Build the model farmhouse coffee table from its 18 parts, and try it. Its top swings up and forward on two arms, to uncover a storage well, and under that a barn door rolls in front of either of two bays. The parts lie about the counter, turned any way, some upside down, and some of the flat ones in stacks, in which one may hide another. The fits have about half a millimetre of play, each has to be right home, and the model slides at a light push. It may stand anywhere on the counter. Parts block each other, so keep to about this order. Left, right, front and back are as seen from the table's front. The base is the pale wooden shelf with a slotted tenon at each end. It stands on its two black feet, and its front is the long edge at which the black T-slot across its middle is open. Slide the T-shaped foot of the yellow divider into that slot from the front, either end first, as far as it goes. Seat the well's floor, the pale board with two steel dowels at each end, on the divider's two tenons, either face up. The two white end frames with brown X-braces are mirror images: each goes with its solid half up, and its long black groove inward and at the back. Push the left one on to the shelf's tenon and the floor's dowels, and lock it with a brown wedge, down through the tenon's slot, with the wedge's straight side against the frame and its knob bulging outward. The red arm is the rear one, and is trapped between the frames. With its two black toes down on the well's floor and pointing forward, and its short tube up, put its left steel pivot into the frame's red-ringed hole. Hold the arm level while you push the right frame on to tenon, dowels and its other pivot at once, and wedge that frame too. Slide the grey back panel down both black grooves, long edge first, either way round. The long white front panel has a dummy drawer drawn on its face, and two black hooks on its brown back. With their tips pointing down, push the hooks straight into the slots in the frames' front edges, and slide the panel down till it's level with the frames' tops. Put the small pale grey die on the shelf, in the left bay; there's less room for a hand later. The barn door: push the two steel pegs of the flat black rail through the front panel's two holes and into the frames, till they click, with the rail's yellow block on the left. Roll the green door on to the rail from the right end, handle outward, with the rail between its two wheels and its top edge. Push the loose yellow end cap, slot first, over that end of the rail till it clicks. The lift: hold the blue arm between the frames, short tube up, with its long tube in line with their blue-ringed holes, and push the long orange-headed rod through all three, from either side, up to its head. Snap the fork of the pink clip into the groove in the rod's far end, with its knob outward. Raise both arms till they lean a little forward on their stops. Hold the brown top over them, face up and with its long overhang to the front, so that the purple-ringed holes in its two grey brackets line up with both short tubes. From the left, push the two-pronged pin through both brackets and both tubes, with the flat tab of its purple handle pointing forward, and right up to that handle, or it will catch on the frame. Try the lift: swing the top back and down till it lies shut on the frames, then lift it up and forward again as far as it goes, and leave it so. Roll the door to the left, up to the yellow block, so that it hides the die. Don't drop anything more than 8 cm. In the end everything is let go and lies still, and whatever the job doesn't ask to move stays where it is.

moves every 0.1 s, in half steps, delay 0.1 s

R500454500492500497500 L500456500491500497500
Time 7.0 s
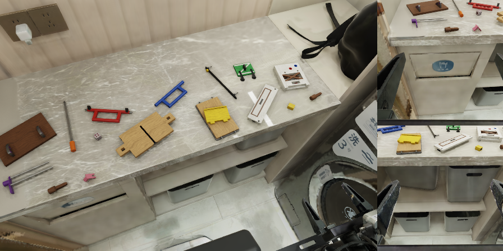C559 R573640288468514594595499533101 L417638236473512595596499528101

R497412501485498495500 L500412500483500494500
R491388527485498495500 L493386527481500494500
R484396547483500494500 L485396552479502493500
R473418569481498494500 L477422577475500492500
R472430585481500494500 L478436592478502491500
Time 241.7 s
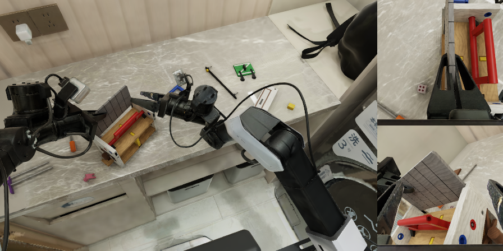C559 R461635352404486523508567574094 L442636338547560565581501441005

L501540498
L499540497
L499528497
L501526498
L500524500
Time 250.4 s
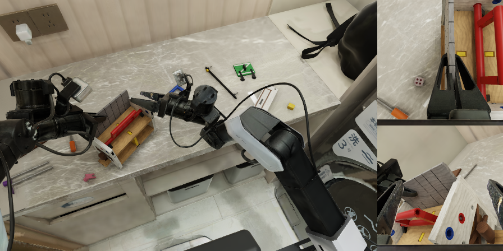C559 R461635352404486523508567574094 L441635337545566560582497442005

L506436506516502497496
L506444508516502497496
L506450508513500498496
L506450506513500498496
L506450506515502499496
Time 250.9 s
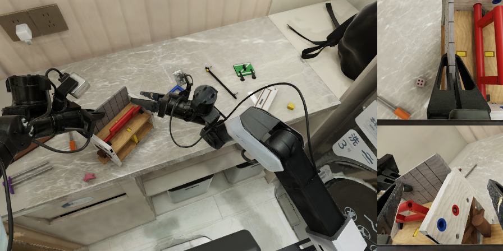C559 R461635352404486523508567574094 L441633337545566560582497443005

L506452506516502497496
L506452506516502497496
L507450504513502498496
L507446504513502498496
L506446506516502497496
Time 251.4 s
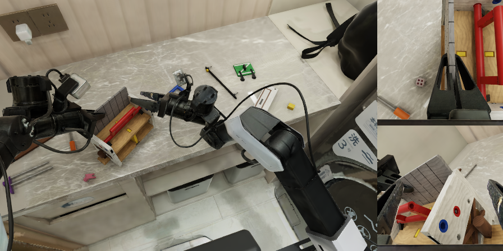C559 R461635352404486523508567574094 L441633337545566560582497442005

L506450506516502497496
L506450506515502499496
L506450506515502499496
L500500500500500500496
hold
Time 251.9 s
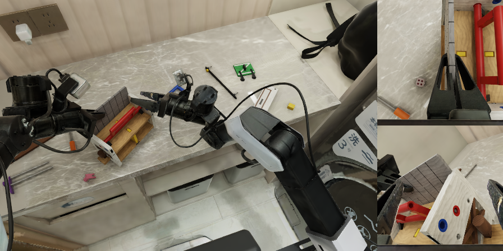C559 R461635352404486523508567574094 L441634337545566560582497443005

L502490501
L504464506511502499496
L504456508513502498496
L504456508513500498496
L503468505509500499496
L502488501503500499496
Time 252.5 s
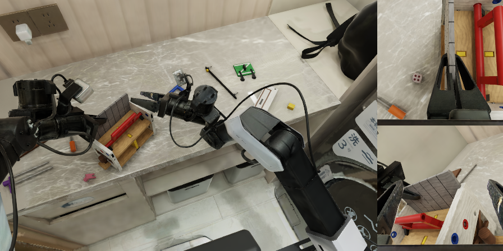C559 R461635352404486523508567574094 L441639336544569557582494443005

L501498498500500500496
L500496500
L502492501
L502488501
L502488501
L502488501
L502488501
L502488501
L502488501
L502488501
L500488500
L500488500
L502488501
L502488501
L502488501
L502486501
L502486501
L502488501
L500488500
L500486500
L502488501
L502488501
L502488501
L502488501
L502488501
L500490500
L500494500
L502496501
L502496501
L500496500
L502496501
L502496501
L502496501
L500496500
L500496500
L502496501
L502486501504500499496
L501478498
L501472498507498498496
L501466498509498499496
L503460499511500497496
L504454501514500496496
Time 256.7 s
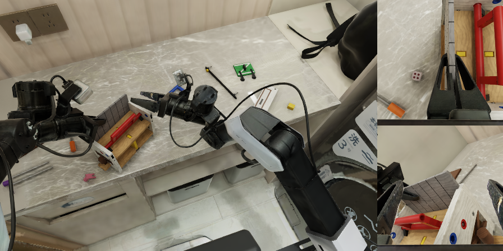C559 R461635352404486523508567574094 L440638335544570557583494444005

L503448503516500497496
L503440505518500497496
L504438506518500497496
L504440506518500496496
L504442506518500496496
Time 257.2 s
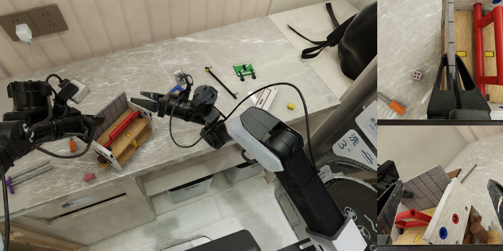C559 R461635352404486523508567574094 L440635335544567560583496445005

L503442505516500497496
L503440505518500497496
L503438505518500497496
L503444505516500497496
L504452506514500496496
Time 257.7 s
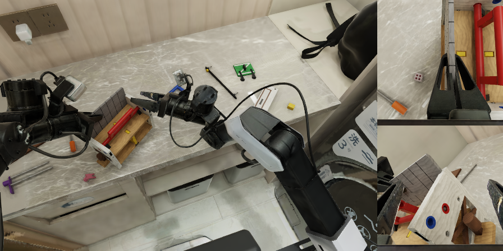C559 R461635352404486523508567574094 L440631334544565563584497445005

L504458506513502498496
L504458506513502498496
L504458506513502498496
L504458506513502498496
L504458506513502498496
L504458506513502498496
L502464507513502500496
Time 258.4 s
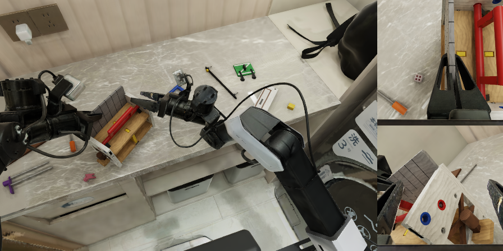C559 R461635352404486523508567574094 L441628335544563564583497445005

L501478504506500500496
L502492501
L502494501
L502494501
L502494501
L502494501
L502494501
L502494501
L502494501
L502496501
L502496501
L502496501
L501506503
L501518504501502503496
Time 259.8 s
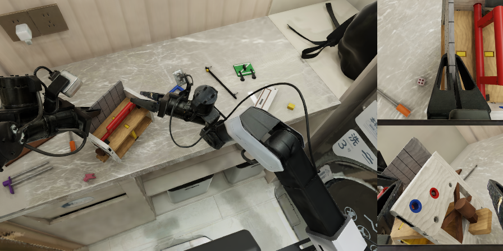C559 R461635352404486523508567574094 L441626335544561566584499445005

L501528503
L502536501495500503496
L501538503493500502496
L501536503
L501536504497500503496
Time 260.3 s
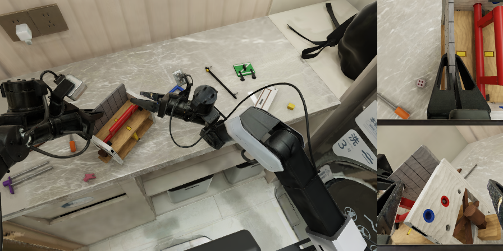C559 R461635352404486523508567574094 L441631336544562566583500445005

L501538503
L502534501495500503496
L500530500495500503496
L500526500
L497524501
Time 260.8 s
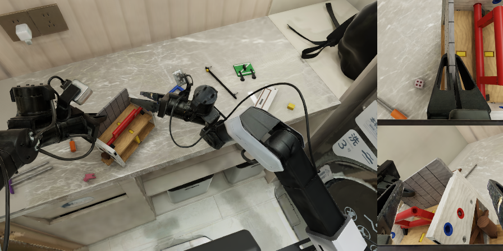C559 R461635352404486523508567574094 L442636337543563565583500445005

L498524499
L498524499
L496522499
L494520498498498499496
L492520497
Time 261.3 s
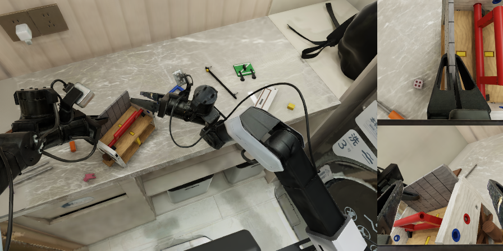C559 R461635352404486523508567574094 L442638337543562565583500445005

L493520496499498497496
L490530491
L490548491492498499496
L490548491489498501496
L490546491487498502496
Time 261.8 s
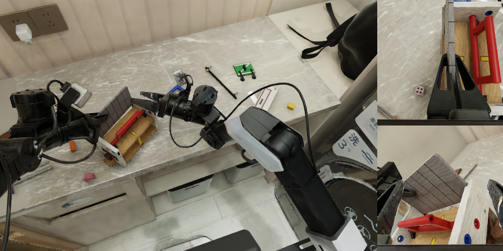C559 R461635352404486523508567574094 L442635337545556569583502444005

L490544491487498502496
L490546491487498502496
L490544491487496502496
L490544491487496502496
L490544491487498502496
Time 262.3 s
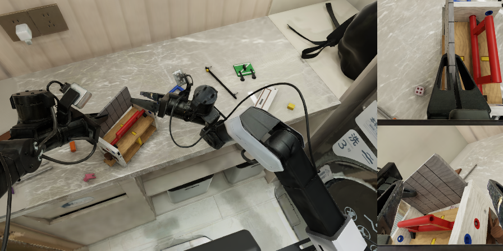C559 R461635352404486523508567574094 L442635337545556570583502445005

L490544491487498502496
L490544491487498502496
L490544491487498502496
L490544491486498504496
L490544491486498504496
L490544491487498502496
L500500500500500500496
hold
L498510499
L494526498493498502496
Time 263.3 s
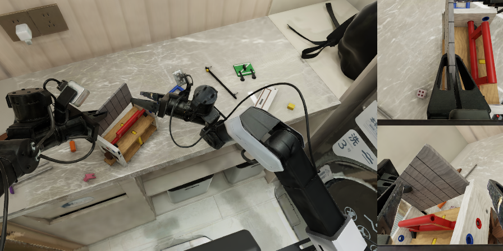C559 R461635352404486523508567574094 L443631338546553572583504444005

L495534496491498501496
L495536496489498501496
L493538496489498503496
L495532496491500503496
L499516497496500501496
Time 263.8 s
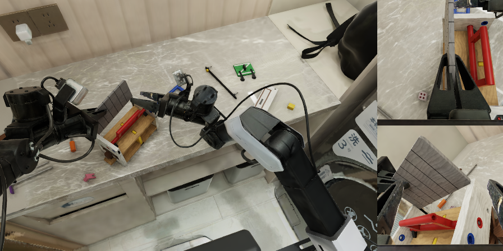C559 R461635352404486523508567574094 L443630338546551572583504444005

L499510497496500501496
L497522495493500502496
L497536495489498503496
L496544494487498502496
L496546494487498502496
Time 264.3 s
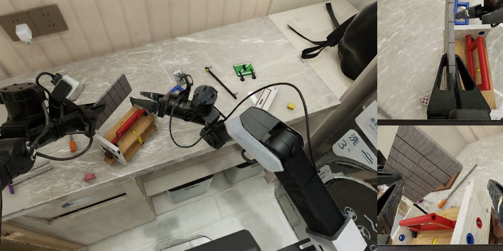C559 R461635352404486523508567574094 L443625339547548574582506444005

L496546494487498502496
L496544494487498502496
L494544494487498502496
L496544494487498502496
L496544494487498502496
L496546494487498502496
L496546494487498502496
L496546494486498504496
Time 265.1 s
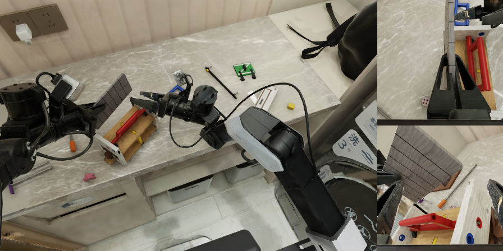C559 R461635352404486523508567574094 L443625339547547574583506444005

L494544494486498504496
L496544494487498502496
L500500500500500500496
hold
L499514497
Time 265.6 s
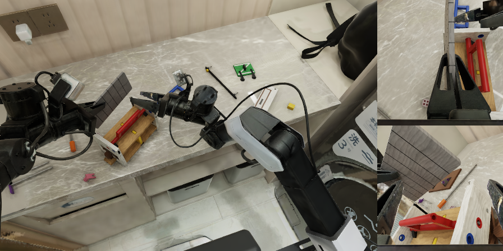C559 R461635352404486523508567574094 L444621339548543576582509444005

L497538497487498500496
L497546497487498502496
L497546497487498502496
L496548499487498502496
L496536499489500503496
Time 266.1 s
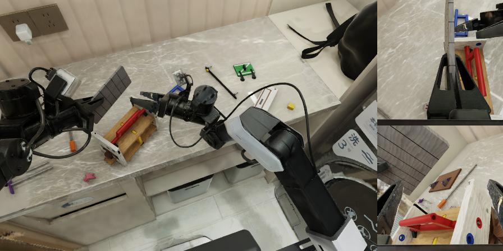C559 R461635352404486523508567574094 L444619339548542577582509444005

L498514499496500501496
L498508499499500502496
L496518499
L496534499489498503496
L496546499487498502496
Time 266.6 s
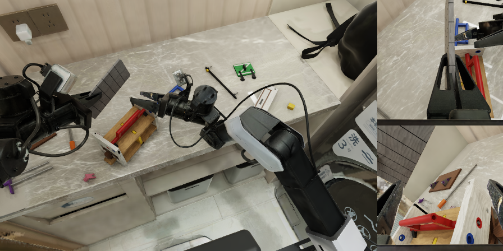C559 R461635352404486523508567574094 L444614339549538579582511444005

L496546501487498502496
L496546501487498502496
L496548499487498502496
L496550499487498502496
L496548499487498502496
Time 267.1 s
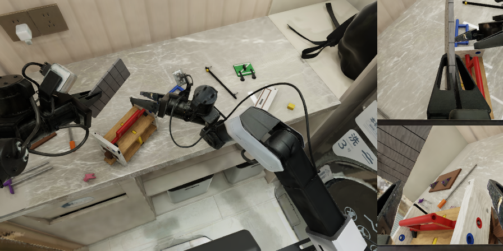C559 R461635352404486523508567574094 L444614339549537579582512444005

L496548499485498501496
L496546499487498502496
L496548499486498504496
L496548499486498504496
L496548499485498501496
L494546500487498502496
L500500500500500500496
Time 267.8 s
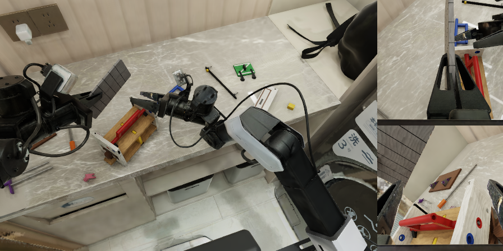C559 R461635352404486523508567574094 L444614339549538579582511444005

hold
L498512499
L496538501489498503496
L495546503487498502496
L497548503487498502496
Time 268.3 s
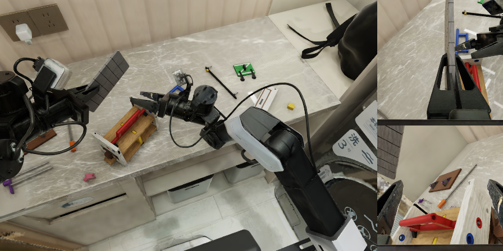C559 R461635352404486523508567574094 L445607339550532581582515444005

L497548503487498502496
L496548501487498502496
L495548503487498502496
L495548503485498501496
L495548503485498501496
L495548503487498502496
L495548503487498502496
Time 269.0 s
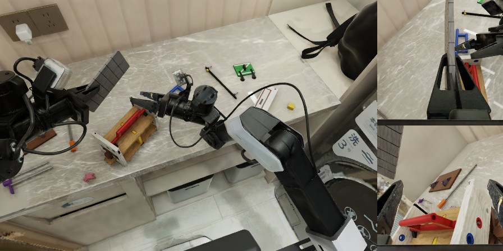C559 R461635352404486523508567574094 L445607339550532581581514444005

L495548503487498502496
L495550503487498502496
L495550503487498502496
L495550503485498501496
L496550501485498501496
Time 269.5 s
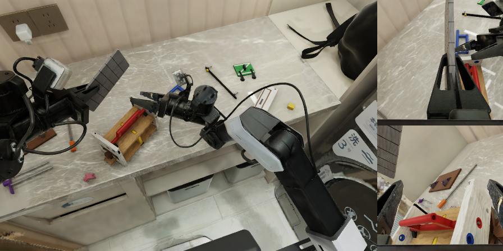C559 R461635352404486523508567574094 L445607339550532581581515444005

L496550501485498501496
L495550503487498502496
L495550503487498502496
L495548503486498504496
L495550503484498503496
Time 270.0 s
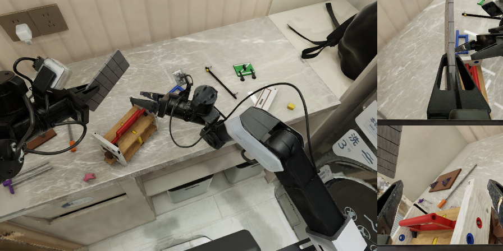C559 R461635352404486523508567574094 L445607339550532581581515444005

L495550503485498501496
L495548503487498502496
L500500500500500500496
hold
L497518501
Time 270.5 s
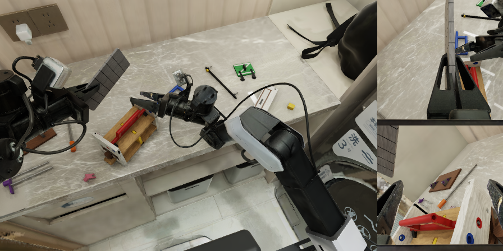C559 R461635352404486523508567574094 L446603338551528581581516444005

L497538503489498503496
L496546505487498502496
L497534503491498501496
L497532503491498501496
L497530503491498501496
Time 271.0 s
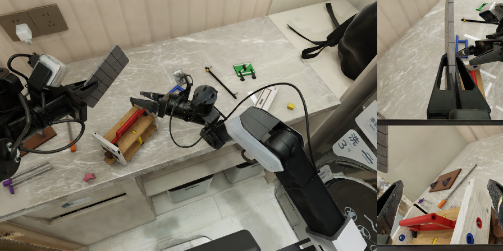C559 R461635352404486523508567574094 L446603338551529581581516444005

L497532503491498501496
L497534503491498501496
L497532503491498501496
L497532503491498501496
L497532501491498501496
L497532501491500501496
L497532503491500501496
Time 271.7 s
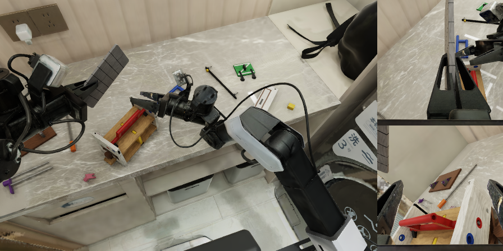C559 R461635352404486523508567574094 L446604338551529581581516444005

L497532503491498501496
L495532503491498501496
L497530503491498501496
L497530503491498501496
L497532503491498501496
L497532503491498501496
L497532503491498501496
L497530503491498501496
L497530503491498501496
L497524501493500502496
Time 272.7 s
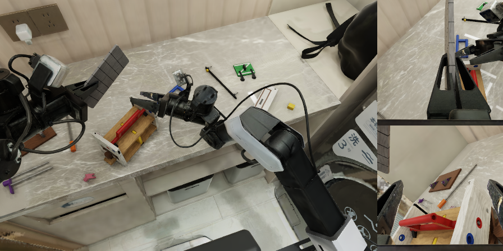C559 R461635352404486523508567574094 L446604338551529581581516444005

L497522501493500502496
L497520501494498500496
L497518501
L497518501
L497520501
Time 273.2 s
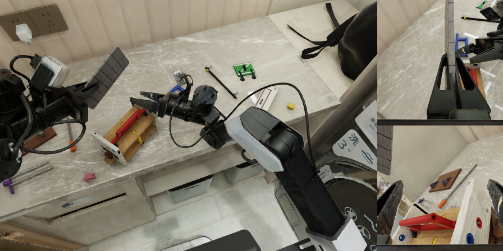C559 R461635352404486523508567574094 L445605338550530581581515444005

L497520501
L497520501
L497520501
L497520501
L497520501
L497514501
L497512501
L497512501
L497512501
L497512501
L497510501
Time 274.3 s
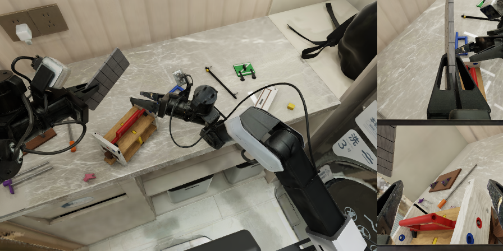C559 R461635352404486523508567574094 L445606338550531581581515444005

L499506502
hold
hold
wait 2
L497502501497500501496
L497510503493500502496
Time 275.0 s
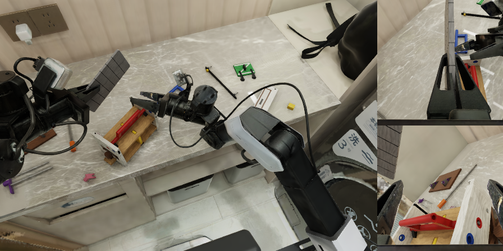C559 R461635352404486523508567574094 L445607339550533580582513444005

L495520509484498503496
L492532510477498505496
L492536510475498505496
L490538505473498506496
L492536499475498506496
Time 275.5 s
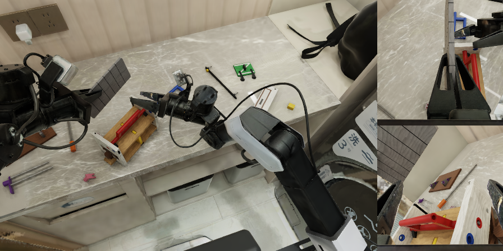C559 R461635352404486523508567574094 L444615340547550573582505443005

L492532497477498505496
L493526496482498504496
L495514496489500503496
L498504499
hold
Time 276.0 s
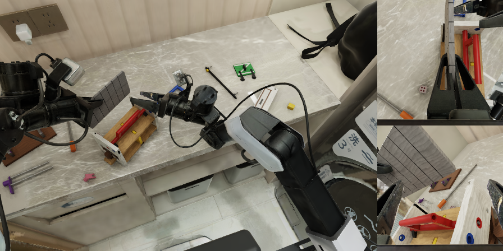C559 R461635352404486523508567574094 L443621339545561565583499444005

hold
hold
hold
L498506499
L500512500
L501516498500500500496
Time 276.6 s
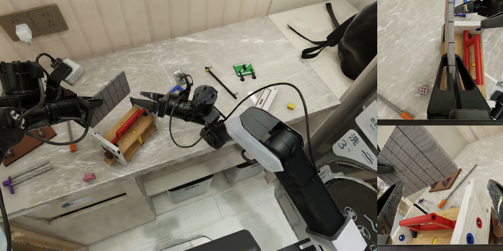C559 R461635352404486523508567574094 L443623339545561565583499444005

L500512500
L498512499
L498512499
L501508498
hold
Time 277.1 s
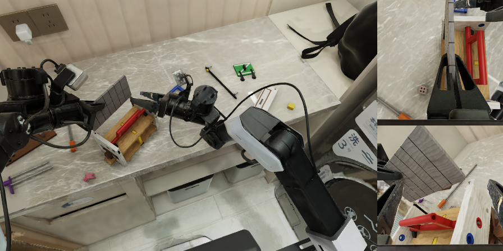C559 R461635352404486523508567574094 L443626339545561565583499444005

hold
hold
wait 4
L500506500
L500510500
L499516497
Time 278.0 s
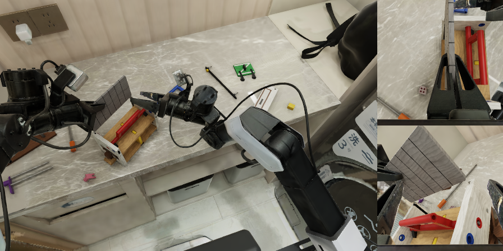C559 R461635352404486523508567574094 L443627339545561566583500444005

L501516498
L500516500
L500514500
L500524500
L500534500
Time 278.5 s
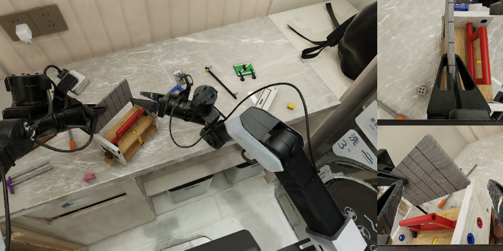C559 R461635352404486523508567574094 L443629339545560566583501444005

L498540499
L498550499
L499552497
L498546499
L498542499
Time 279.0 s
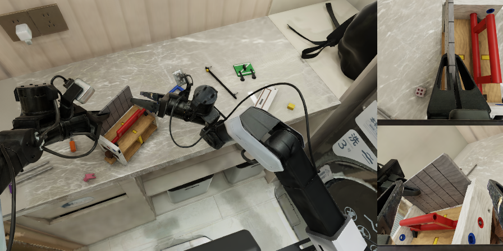C559 R461635352404486523508567574094 L443637339545560566583501444005

L498542499
L498530499
L498526499
L498526499497500501496
L498526499
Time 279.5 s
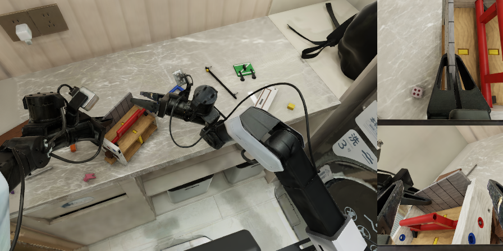C559 R461635352404486523508567574094 L443644339545560566583501444005

L498520499
L498520499
L498520499
L498516499
L498518499
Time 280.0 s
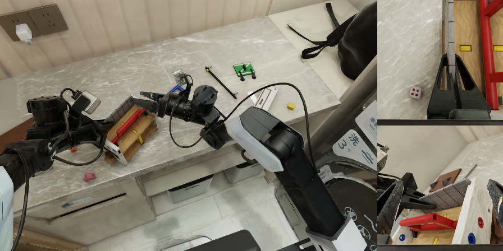C559 R461635352404486523508567574094 L443647339545561566583500444005

L498518499
L498516499
L498510499
L498510499
L498510499
L498510499
L498510499
L498510499
L498510499
L498508499
L499508497
L499508497
L498508499
L498508499
L498508499
L498508499
L498508499
L501512498496500501496
L503514499
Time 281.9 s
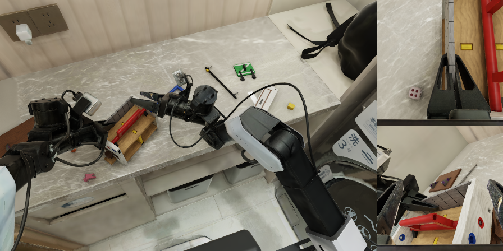C559 R461635352404486523508567574094 L443648339545560566582501443005

L503518499493500502496
L503522499493500502496
L503520497493500502496
L503520497
L501520496
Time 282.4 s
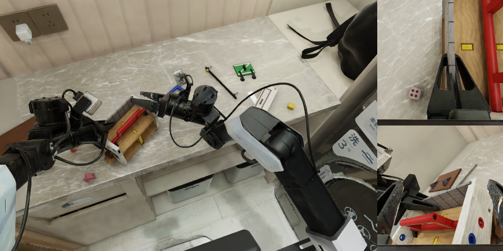C559 R461635352404486523508567574094 L443648340545561565582500443005

L501518496
L501518496
L501518496
L503518497
L503518497
L501518496
L499518496
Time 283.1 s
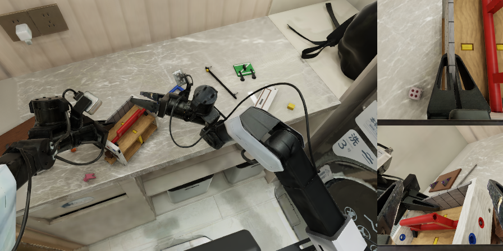C559 R461635352404486523508567574094 L443648340545561565582500443005

L499518497
L501518496
L501518496
L503500499500500500514
L503482503504502499510
L504484501504502499506
L504484499
L504484499
L503484499
R514504502497514491467 L491472482
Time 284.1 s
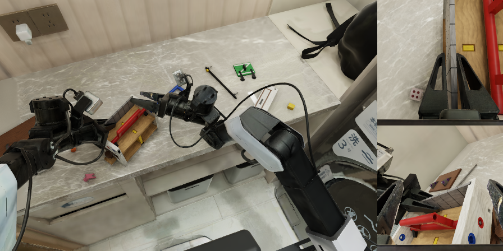C559 R461635352404486523508567574094 L443648340545561565582501443015

R528508505494528481467 L478458465502500501500
R540504500491530476481 L468452456
R546502496490528478500 L468444458
R556510502490530478500 L471442459500496494500
R566518505489530475500 L476438458499494491500
